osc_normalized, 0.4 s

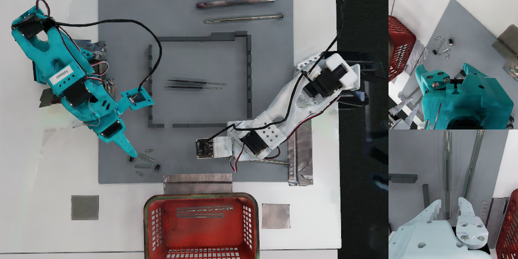R -138 -95 50, -3 4 -100, -99 -10 3, 21. L -125 129 83, -34 -24 -91, 69 59 -42, 60. Camera -117 -19 865, 1 2 -100, 5 -100 -2

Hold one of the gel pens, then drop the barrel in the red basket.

[-0.001, 0.000, 0.004, -0.013, -0.012, -0.004, 0.64, 0.170, -0.135, -0.052, -0.114, 0.136, 0.385, 0.29]
